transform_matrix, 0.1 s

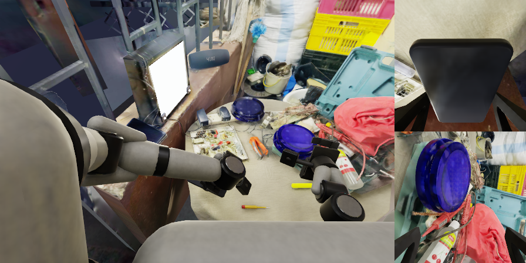R 453 -306 181, 86 -23 -46, 44 -13 89, 89. L 400 26 87, 13 29 -95, -89 45 1, 67. Base. Camera 62 61 697, 68 1 -73, 1 -100 -1
right matrix: 0.265 0.440 0.858 0.453 0.964 -0.128 -0.232 -0.306 0.008 0.889 -0.458 0.181; gripper: 0.089
left matrix: -0.435 -0.890 0.134 0.400 -0.843 0.455 0.288 0.026 -0.318 0.012 -0.948 0.087; gripper: 0.067
base: 0.000 0.000 0.000

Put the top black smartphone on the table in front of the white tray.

right matrix: 0.265 0.438 0.859 0.453 0.964 -0.127 -0.232 -0.306 0.007 0.890 -0.456 0.181; gripper: 0.090
left matrix: -0.441 -0.887 0.133 0.386 -0.841 0.461 0.284 0.009 -0.313 0.014 -0.950 0.068; gripper: 0.027
